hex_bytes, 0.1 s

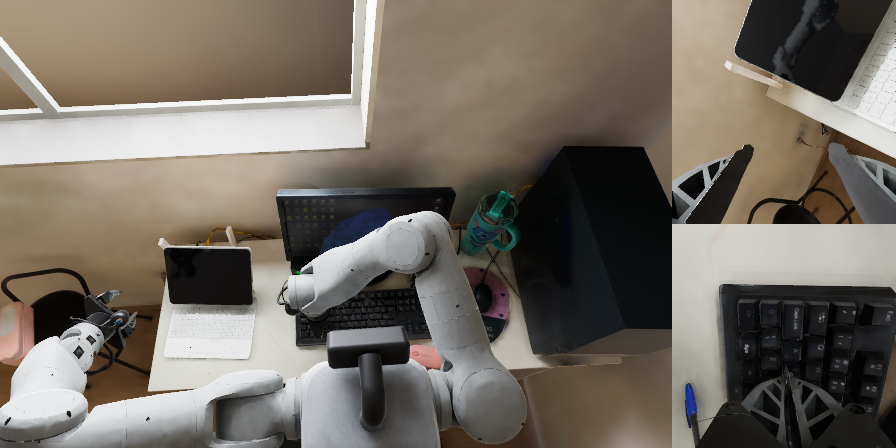R -59 1129 301, 4 100 0, -6 1 100, 0. L -563 999 313, 1 71 70, 41 64 -65, 70. Camera 1176, -1 88 48, 100 1 0

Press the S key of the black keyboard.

8037FD7F2800800800FFF800800800800800800254
